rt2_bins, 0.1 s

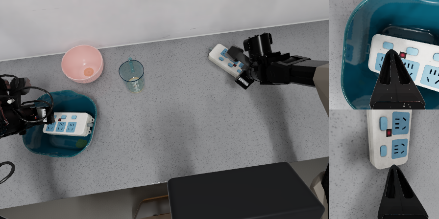R 467 -282 81, 51 -14 -85, 56 -69 46, 0. L 380 392 121, 44 -5 -89, -6 -100 2, 0. Camera 126 53 745, 33 -4 -94, -13 -99 0

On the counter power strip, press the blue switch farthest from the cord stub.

0 130 128 124 128 128 128 255 128 129 122 128 128 128 255
